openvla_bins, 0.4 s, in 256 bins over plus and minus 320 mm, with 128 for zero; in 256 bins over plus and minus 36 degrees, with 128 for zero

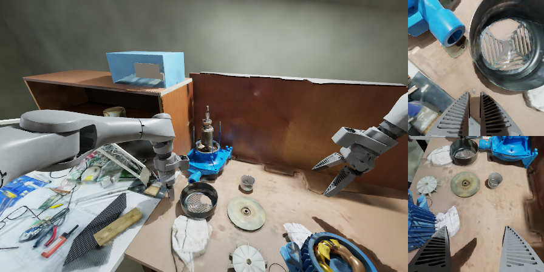R 438 167 614, -41 73 54, 26 -48 84, 119. L -154 282 765, 0 87 49, 43 44 -79, 23. Base. Camera 651, 0 -87 -50

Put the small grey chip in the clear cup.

128 128 128 128 128 128 255 129 127 130 129 128 128 50 128 128 128
